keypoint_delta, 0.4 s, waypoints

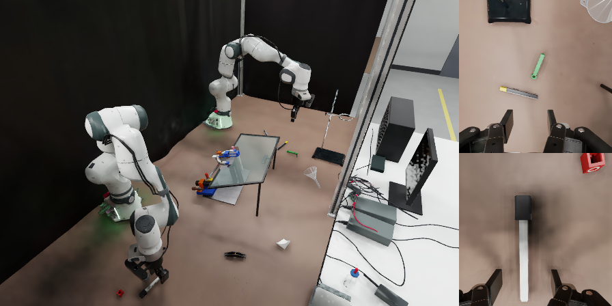R -311 1104 590, -2 100 -2, -80 0 60, 62. L 423 839 1513, -4 100 4, -45 2 -89, 46. Camera 1122, 0 60 80, 100 0 0

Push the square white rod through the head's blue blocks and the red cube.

R500501499497500502504500497 L501500500502499503498499495
